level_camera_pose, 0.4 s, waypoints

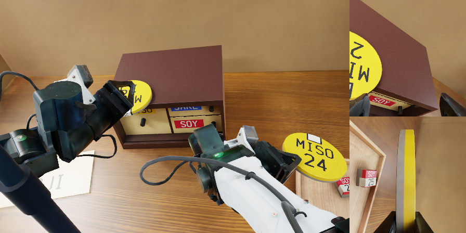R 152 523 353, 84 35 41, 33 -94 12, 12. L -181 407 488, 35 25 90, 74 -67 -10, 58. Camera 700, -12 71 70, 99 16 0
R538631338584535541533406512012 L455602372535525590574433490058

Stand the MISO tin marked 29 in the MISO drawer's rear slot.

R547640325589537525536407508000 L452609368526522594565424500058
